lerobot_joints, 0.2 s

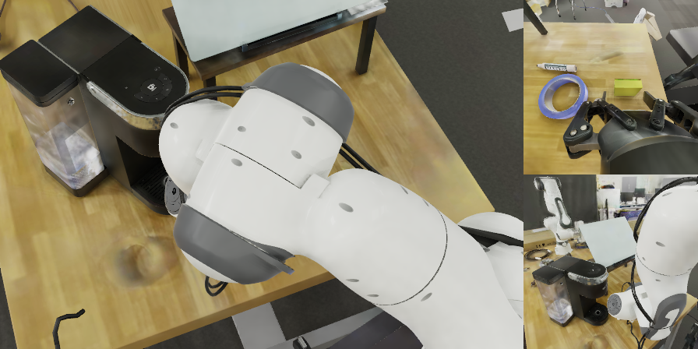R joints 51 43 -36 -137 -30 149 -34, 397 -58 23, -12 -70 -71, -99 17 0, 81. Camera -106 384 1176, 46 -30 -84, -55 -84 0
{"j1.pos": 51.2, "j2.pos": 43.3, "j3.pos": -36.1, "j4.pos": -137.2, "j5.pos": -30.2, "j6.pos": 148.5, "j7.pos": -34.1, "grip.pos": 93}

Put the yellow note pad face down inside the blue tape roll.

{"j1.pos": 51.2, "j2.pos": 43.1, "j3.pos": -36.0, "j4.pos": -137.6, "j5.pos": -30.2, "j6.pos": 148.7, "j7.pos": -34.0, "grip.pos": 92}
